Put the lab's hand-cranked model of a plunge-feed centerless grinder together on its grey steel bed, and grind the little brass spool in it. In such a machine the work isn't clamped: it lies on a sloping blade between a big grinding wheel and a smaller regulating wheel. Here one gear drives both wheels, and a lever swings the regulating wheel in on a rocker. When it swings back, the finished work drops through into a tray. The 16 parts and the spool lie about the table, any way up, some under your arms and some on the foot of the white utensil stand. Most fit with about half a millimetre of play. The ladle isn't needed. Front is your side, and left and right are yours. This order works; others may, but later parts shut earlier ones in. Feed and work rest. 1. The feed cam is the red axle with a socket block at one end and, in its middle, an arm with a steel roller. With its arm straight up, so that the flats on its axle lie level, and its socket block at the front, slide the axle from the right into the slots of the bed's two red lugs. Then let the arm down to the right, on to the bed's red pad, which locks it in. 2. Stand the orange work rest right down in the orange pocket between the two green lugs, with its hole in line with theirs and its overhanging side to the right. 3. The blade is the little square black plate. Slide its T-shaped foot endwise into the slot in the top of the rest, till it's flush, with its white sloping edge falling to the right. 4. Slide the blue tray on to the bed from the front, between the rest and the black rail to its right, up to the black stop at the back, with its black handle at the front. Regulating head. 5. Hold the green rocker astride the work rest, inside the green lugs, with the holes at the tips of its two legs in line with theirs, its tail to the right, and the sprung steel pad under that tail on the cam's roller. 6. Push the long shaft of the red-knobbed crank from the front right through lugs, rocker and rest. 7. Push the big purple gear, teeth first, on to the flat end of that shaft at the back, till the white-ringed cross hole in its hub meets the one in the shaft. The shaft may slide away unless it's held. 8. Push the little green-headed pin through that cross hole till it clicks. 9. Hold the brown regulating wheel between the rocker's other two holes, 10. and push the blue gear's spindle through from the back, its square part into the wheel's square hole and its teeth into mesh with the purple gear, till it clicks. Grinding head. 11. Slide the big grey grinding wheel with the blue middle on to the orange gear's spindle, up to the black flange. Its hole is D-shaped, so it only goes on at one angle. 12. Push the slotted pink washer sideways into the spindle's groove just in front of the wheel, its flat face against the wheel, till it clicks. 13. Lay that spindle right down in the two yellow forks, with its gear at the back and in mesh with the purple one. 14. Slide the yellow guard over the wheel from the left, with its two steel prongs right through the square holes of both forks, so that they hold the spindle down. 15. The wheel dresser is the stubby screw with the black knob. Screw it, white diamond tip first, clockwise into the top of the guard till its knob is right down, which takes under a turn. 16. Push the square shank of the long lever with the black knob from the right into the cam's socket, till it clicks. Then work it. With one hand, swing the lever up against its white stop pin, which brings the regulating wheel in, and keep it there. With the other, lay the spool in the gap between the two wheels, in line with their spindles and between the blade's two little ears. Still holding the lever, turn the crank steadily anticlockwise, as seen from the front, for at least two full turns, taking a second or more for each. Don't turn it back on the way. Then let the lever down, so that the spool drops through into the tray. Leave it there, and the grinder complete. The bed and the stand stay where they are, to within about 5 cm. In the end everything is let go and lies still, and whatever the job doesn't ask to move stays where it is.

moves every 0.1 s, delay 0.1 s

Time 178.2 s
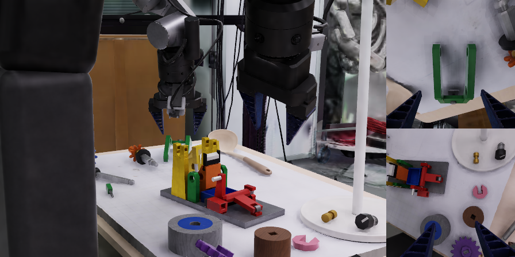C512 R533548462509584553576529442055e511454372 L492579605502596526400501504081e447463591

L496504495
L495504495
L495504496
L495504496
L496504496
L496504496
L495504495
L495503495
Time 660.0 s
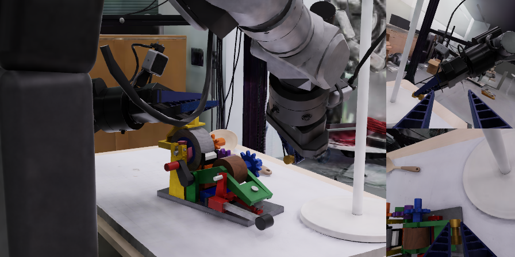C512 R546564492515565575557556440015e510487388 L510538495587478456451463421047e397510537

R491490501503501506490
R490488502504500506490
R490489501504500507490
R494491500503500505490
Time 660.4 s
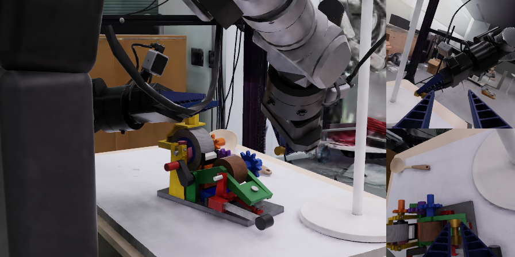C512 R542560493509562578550564442015e511485386 L510538495587478455450463421047e397510537

R493491500503500505490
R491490501503500507490
R490490501503500508490
R491489501503500507490
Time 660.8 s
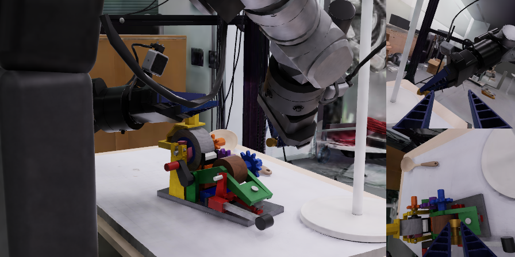C512 R538557493504560580545570445015e510484385 L510538495587478455450463421047e397510537

R493491500502500505490
R493491500502500505490
R491490500503500507490e494502498
R490489501503500507490
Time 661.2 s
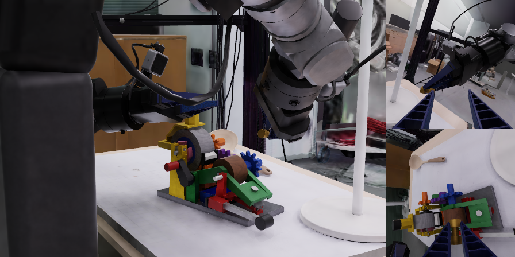C512 R534553493499557582538576447015e510483384 L510538495587478455450463421047e397510537

R490489502503500507490
R492491501502500506490
R493492501502500506490
R491490501502500507490
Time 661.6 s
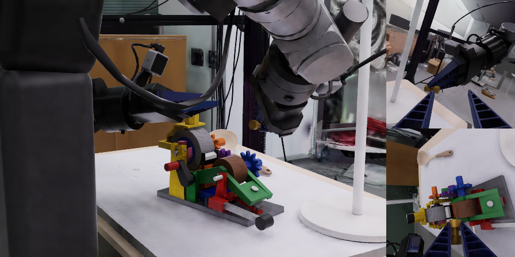C512 R530549493492554584529582450015e508483383 L510538495587478455450463421047e397510537

R490489501502500507490
R490489501502500507490
R492491500502499506490
R493492500502499506490 Le502500505
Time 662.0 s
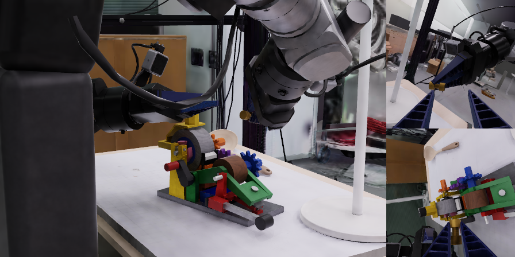C512 R526546493487551585521585452015e507483382 L510538495587478455450463421047e398510537

R495493500501500506490 Le502500505
R494494501501500505490
R495494501501500504490
R495494501501500504490
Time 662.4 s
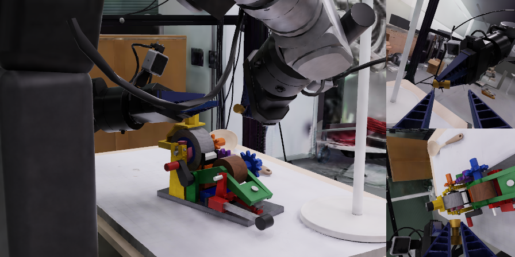C512 R523543493482548586514588454015e507483382 L510538495587478455450463421047e398510538

R495494501501500504490
R496494500501500503490
R496495500501499503490
R497496500
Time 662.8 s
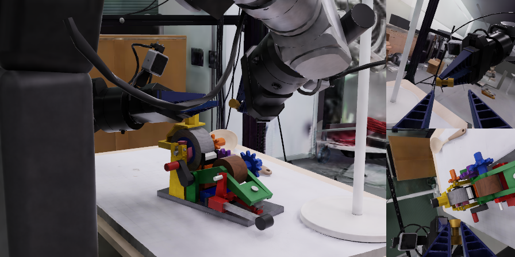C512 R521541493479546586510589455015e507483382 L510538495587478455450463421047e398510538

R498496501501500502490
R498495501501500503490
R497496501501500503490
R498496501500500503490
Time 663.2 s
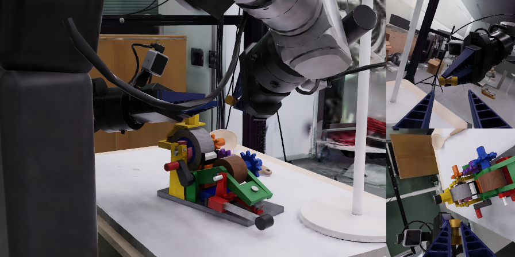C512 R520540493478545587507589456015e507483382 L510538495587478455450463421047e398510538

R497496501
R497496501501499502490
R497496501501499503490
R498496501
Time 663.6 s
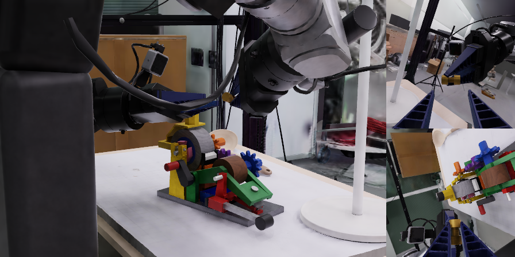C512 R518539493476544587504590456015e507483382 L510538495587478455450463421047e398510538

R498495501501500502490
R498496501
hold
hold
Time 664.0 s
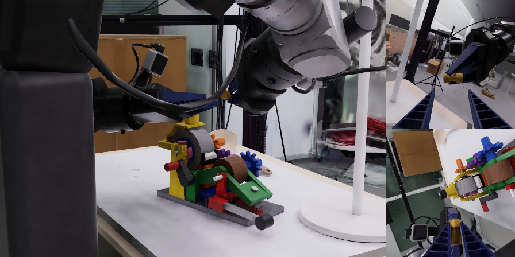C512 R517538494474542587502590456015e507483382 L510538495587478455450463421047e398510538

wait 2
L503499498
L505498496
L505497495499500499500
L505497495
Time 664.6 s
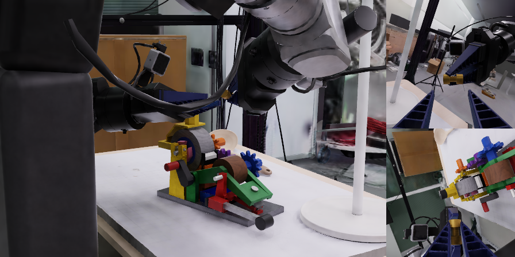C512 R517537494474542587502590457015e507483382 L511538494587478456451463421047e398510538

L504498496
L504499497
L504499497
L504499497
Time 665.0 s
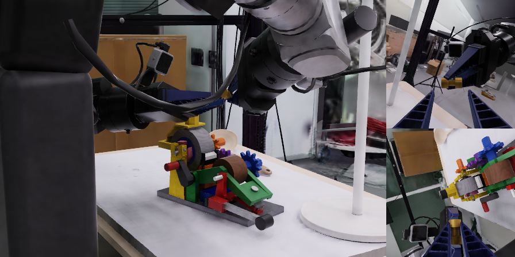C512 R517537494474542587502590457015e507483382 L513537493587477456450463422047e400511537

L504499497
L504499497
L504498497e506502504
L504498498e506502504
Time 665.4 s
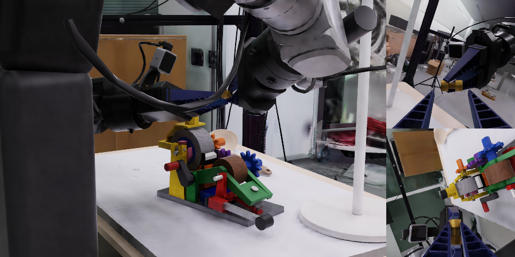C512 R517537494474542587502590457015e507483382 L514537492587478456451463421047e401511537

L502500498
L503500498
L504499498
L504499497
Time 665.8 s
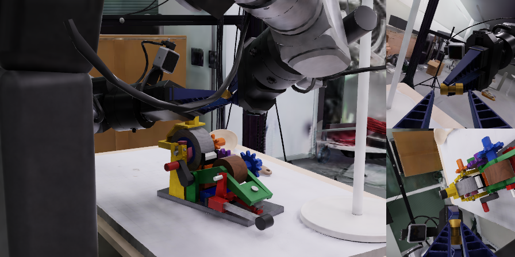C512 R517537494474542587502590457015e507483382 L516536491587478456450463421047e402511538

L502499498
hold
hold
hold
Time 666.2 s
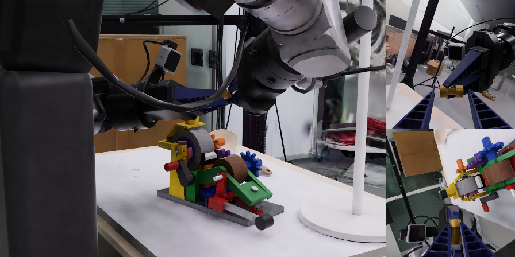C512 R517537494474542587502590457015e507483382 L516536491587477456450463422047e403512538

hold
L500500499500500499460
L500500499500500499460
L501500500500500500465
L500500500500500500471
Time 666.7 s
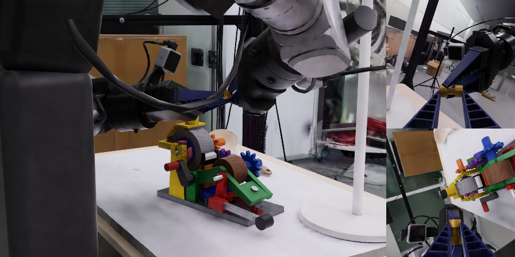C512 R517537494474542587502590457015e507483382 L517536491587477456450463422030e403512537

L500500500500500500471
L500500500500500500471
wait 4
R500500500500500500529
R500500500500500500529
R500501500500500500523
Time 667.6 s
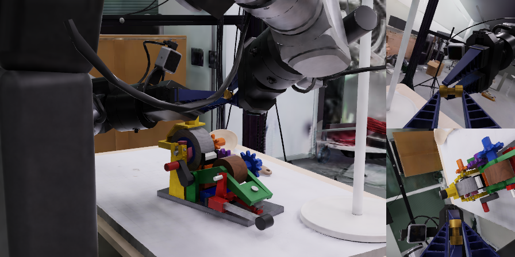C512 R518537494474542587502590457029e507483382 L517536491587477456450463422030e403512537

R500501500500500500505
hold
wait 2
R502498494499500501500
R503495489498501501500
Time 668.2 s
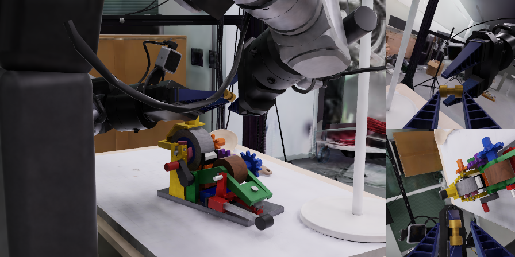C512 R517537494474542587501590457043e507482382 L517536491587477456450463422030e403512537

R504494486497501501500
R503494486
R503495488498500501500
R504503490494502504500 L500499503503500502490
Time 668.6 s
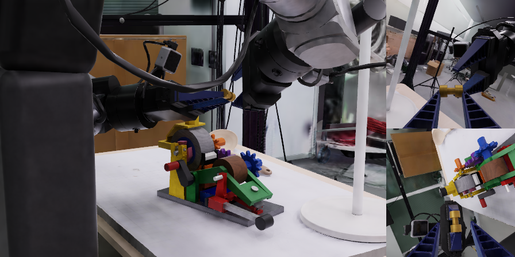C512 R519535488474544586499589454043e508478379 L517536491587477456450463422030e402511538

R505508491491503506500 L500498505506500505490
R506510491490503506500 L498497506507500506490
R507512493490503506500 L498496506507500506490
R507514495490503505500 L498496507508500507490
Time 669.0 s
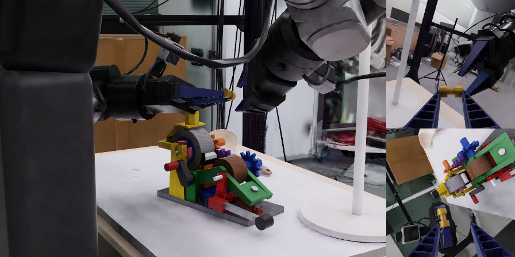C512 R521538485474552581490582444043e510475379 L517536493588487454453466419030e399509542

R506514496490504505500 L498496506509500507490
R504510496493503504500 L498496504506500505490
R504510496493502503500 L499496504506500505490
R506513496491503504500 L499498506508500506490
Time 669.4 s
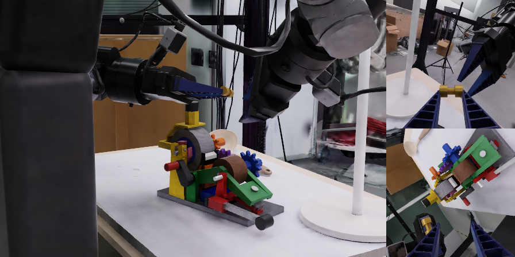C512 R523543484473561575481573434043e515473381 L516536496589503455457471414030e396506550

R506513496491504505500 L499496507508501506490
R505510497493503503500 L499496505506501505490
R504511496493503503500 L499496504506501505490
R505513496491504504500 L499498505507501506490
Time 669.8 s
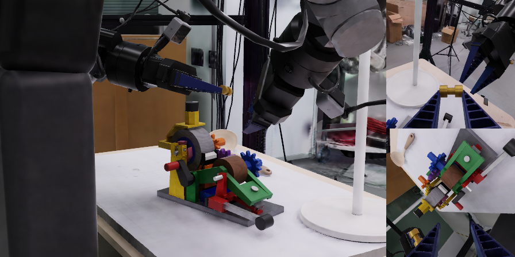C512 R525548483473567570474565428043e518473383 L516535498588514455459475412030e397503558

R506514496490505504500 L499498507508501506490
R504509498493503503500 L499498504506501505490
R504510498494503503500e503504506 L499498504506502505490
R505513497492505503500e504505507 L499499506508502506490
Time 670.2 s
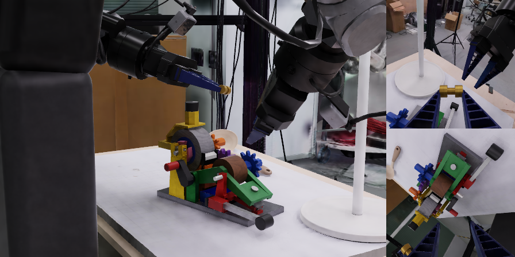C512 R527553481474574562466553422043e521473386 L515535501585528456460481410030e402499567

R505514497491506504500 L499498507509502507490e515491517
R504510499493504503500 L499497504506502505490e510495510
R504510498493504502500 L500497506506501504490
R504512497492505503500 L500500508508501506490
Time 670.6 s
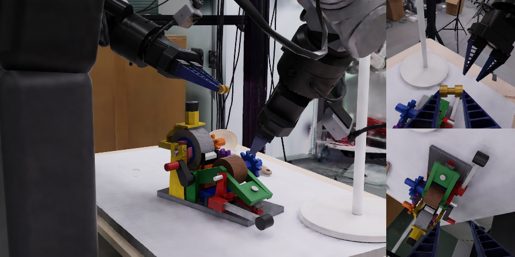C512 R529558481475580555457542420043e523474389 L515536504582540459460487409030e407495574

R504514497491505503500 L499499507508502507490
R504510498493504502500 L500498505506502505490
R504509498493504502500 L500499505506502505490
R505512497491505503500 L498501507508503507490
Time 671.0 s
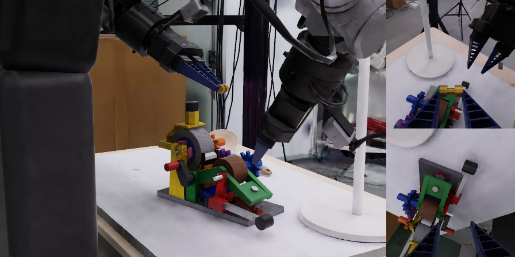C512 R530562480475584548451532419043e525475392 L515536506577550461460491409030e414492579

R505514498491506503500 L499500508509503507490
R504511498494505501500 L500499506506502505490
R503511498493505501500 L500500505506502505490
R504512498491506502500 L499503507507503507490
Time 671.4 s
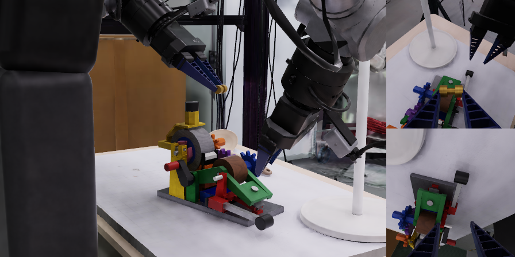C512 R531567479476588540444521420043e527477396 L514536509570562464458496410030e422489582

R505513498491506502500 L500502506508503507490
R505510498494504501500 L501502506506502505490
R504510498493505501500 L500503504505503505490
R504513497491506501500 L499505506507503507490
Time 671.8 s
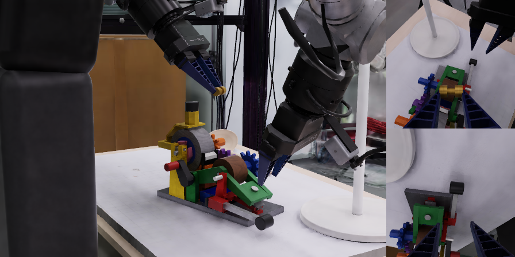C512 R533572478477592532437511423043e529479400 L513538512563571468454500411030e430486584

R504514498491506501500 L501505506508503507490
R503510498494505501500 L501503504506503505490
R501510500496503500500 L500504504505503505490
R500513501497502500500 L500505504506503507490
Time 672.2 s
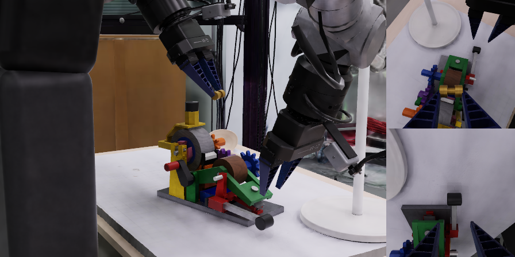C512 R534577477478595524431502428043e530481405 L513540514553580472450503413030e439484584

R498514502498502500500 L501506504507503507490e519500493
R499514501498502500500 L501505504506503506490e517501493
R499508500 L500508504507503510490
R500502499 L501510506510505512490
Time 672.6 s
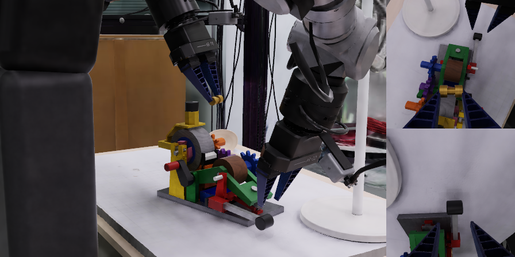C512 R533582478478595522430500429043e529483407 L512543515543587477446505416030e446483582

L502511506511506513490
Re497503500 L501512506511506514490
Re497503500 L502507504507504508490
L501507504506503508490
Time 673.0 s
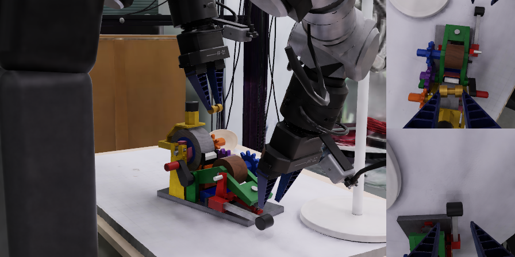C512 R534582478478595522429500429043e529484407 L512547517524596488438506421030e460480576

L498510504507505511490
L501507503506504509490
L500507504505503508490
L499508503505504509490
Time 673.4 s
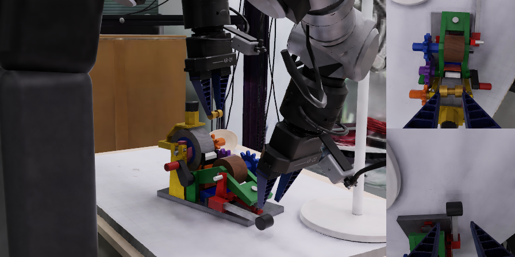C512 R533582478478595522429500429043e529484407 L511551518510599494433503426030e467479571

L499508503506503509490
L500505503504502506490e515489490
L500505502502501503490e509489497
L501505504
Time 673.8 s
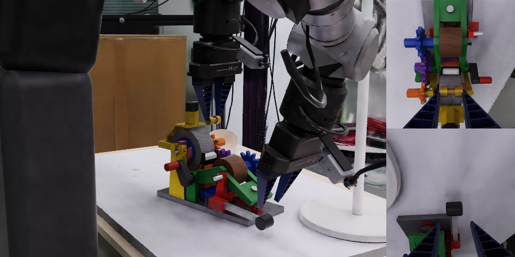C512 R533582478478595522429500429043e529484407 L511553519501600500430500428030e472477567

L499505502
L499505501500501501490
L499506501
L498506500
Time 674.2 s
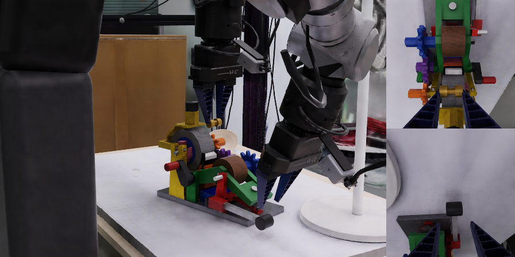C512 R533582478478595522429500429043e529484407 L511555520500600500430500429030e473476567

L498505500e503496500
L499505500e503495500
L500504503501500501490
L499505503
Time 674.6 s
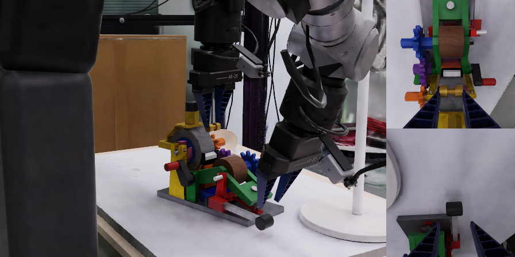C512 R533582478478595522429500429043e529484407 L511557519500600500430500429030e473476567

L499505501
L499505500
L499504500
L499503500
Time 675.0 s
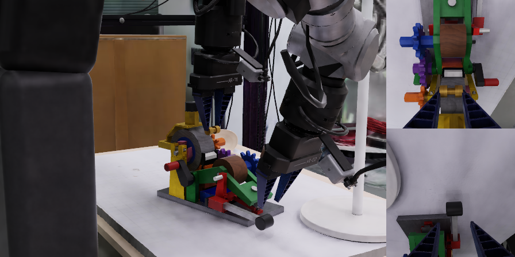C512 R533582478478595522429500429043e529484407 L511558520499600501430500429030e473476567

hold
hold
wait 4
R498509503501500501500
R496516504502499502500
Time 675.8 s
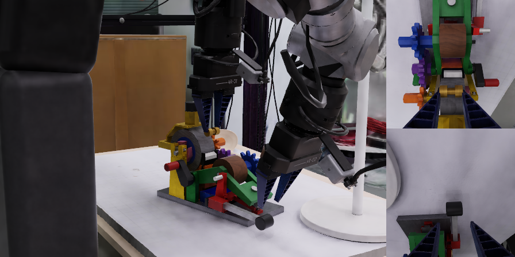C512 R533583478478595522430500429043e528485408 L510559520499600500430499429030e473476567

R497514502
R499512501
R498511502501500501500
R497510502
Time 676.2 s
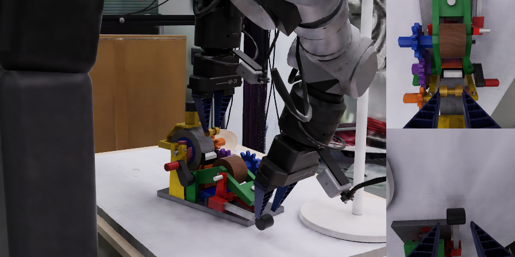C512 R532588480476594524430500428043e527488410 L510559520499600500430499429030e473476567

R499508500501500501500
R499506501
R499505500
R499505501
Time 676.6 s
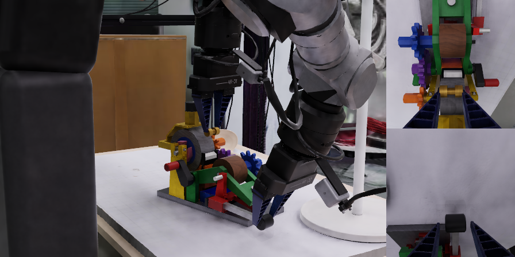C512 R531591480475594525431501428043e526490412 L510559520499600500430499429030e473476567

R499506501
R499506501
R499504500
R500502499
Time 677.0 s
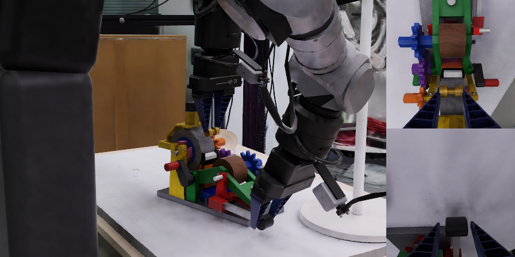C512 R531593481475594525431501428043e526491413 L510559520499600500430499429030e473476567

hold
hold
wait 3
R500500500500500501460
R500500500500500501460
